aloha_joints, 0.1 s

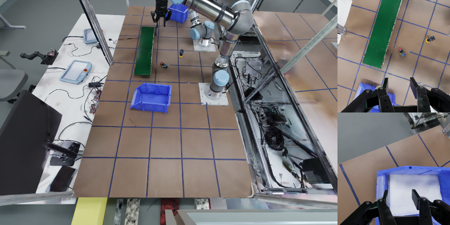R joints 32 -48 55 -97 -115 57, 421 -1016 199, -37 -21 -91, -86 46 24, 53. L joints -99 -94 -67 -104 83 63, 491 128 473, 6 -13 -99, -95 -33 -1, 50. Camera 446 1133 1019, -3 -48 -88, -100 -1 4
[-1.734, -1.637, -1.177, -1.810, 1.451, 1.097, 0.58, 0.555, -0.839, 0.959, -1.692, -2.005, 0.999, 0.61]

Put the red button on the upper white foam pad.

[-1.704, -1.653, -1.148, -1.902, 1.577, 1.141, 0.58, 0.555, -0.839, 0.959, -1.692, -2.006, 0.999, 0.61]
